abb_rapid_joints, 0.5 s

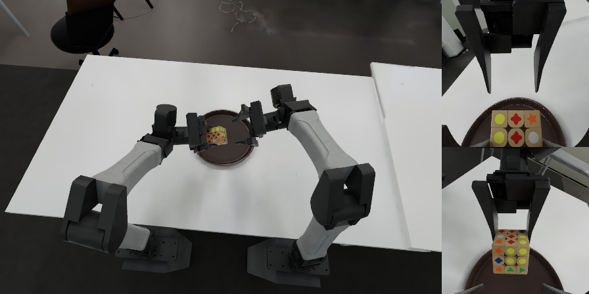R joints 15 108 90 -51 -61 -88, 378 -18 169, -5 89 -44, 91 22 34, 74. L joints -9 89 51 3 57 51, 365 64 146, 31 -90 -31, -92 -19 -35, 52. Camera -22 20 820, 46 2 -89, 8 -100 2
T_ROB_R: MoveAbsJ [14.7,107.8,90.4,-50.8,-61.5,-88.2], vmax, fine, tool0;
T_ROB_R: g_MoveTo 74.0;
T_ROB_L: MoveAbsJ [-9.1,88.6,51.1,3.1,57.2,51.4], vmax, fine, tool0;
T_ROB_L: g_MoveTo 52.2;

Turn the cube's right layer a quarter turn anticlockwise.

T_ROB_R: MoveAbsJ [14.3,105.4,90.7,-51.3,-62.7,-87.9], vmax, fine, tool0;
T_ROB_L: MoveAbsJ [-8.8,88.8,51.8,3.3,56.5,51.6], vmax, fine, tool0;
T_ROB_L: g_MoveTo 12.1;
